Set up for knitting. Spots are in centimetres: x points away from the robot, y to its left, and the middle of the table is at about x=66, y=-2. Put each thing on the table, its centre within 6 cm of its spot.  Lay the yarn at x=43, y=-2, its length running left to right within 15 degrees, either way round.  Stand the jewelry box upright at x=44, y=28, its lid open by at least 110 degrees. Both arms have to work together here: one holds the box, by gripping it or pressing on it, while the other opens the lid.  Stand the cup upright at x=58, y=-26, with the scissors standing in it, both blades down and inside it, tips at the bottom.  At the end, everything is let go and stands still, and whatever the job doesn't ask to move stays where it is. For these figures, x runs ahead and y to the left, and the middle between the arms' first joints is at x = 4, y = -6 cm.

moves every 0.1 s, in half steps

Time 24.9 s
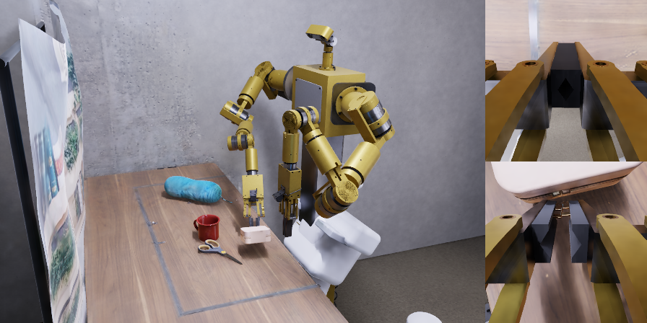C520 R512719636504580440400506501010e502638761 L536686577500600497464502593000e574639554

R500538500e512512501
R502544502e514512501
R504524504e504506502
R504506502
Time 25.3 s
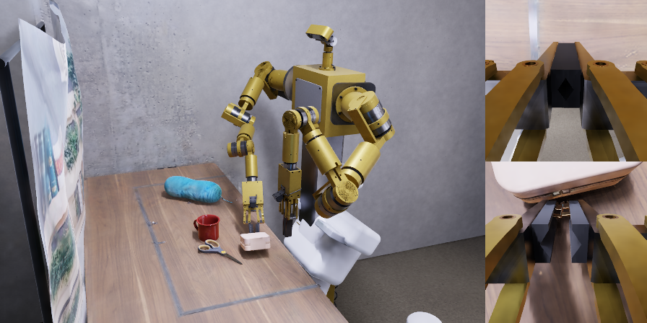C520 R512726636504580440400506501010e504639760 L536686577500600497464502593000e574639554

hold
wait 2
L498502506502498498500e496500502
L491508521504494496500e486502509
L482516539508488492500e475502517
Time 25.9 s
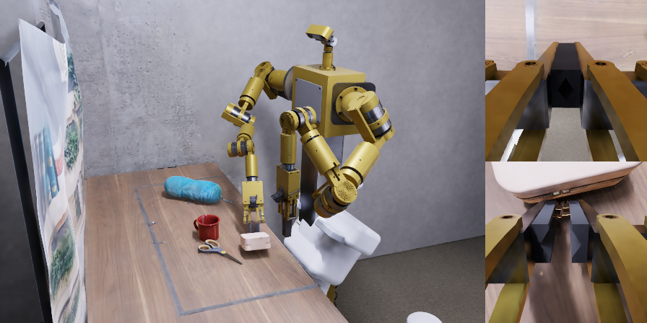C520 R512726636504580440400506501010e504639760 L535688579502600499460502592000e572639555

L473522560511482487500e461502526
L468526576511478483500e452500535
L465528588511474479500e442498545
L461530598509468475500e435496554
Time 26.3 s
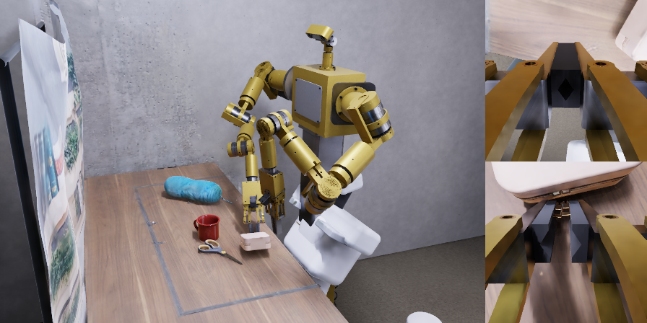C520 R512726636504580440400506501010e504639760 L529693596515598509443501582000e561639563

L459532602505464476500e433492562
L460532606501462474500e432488568
L462532604495460474500e430482576
L459530596489458477500e434478580
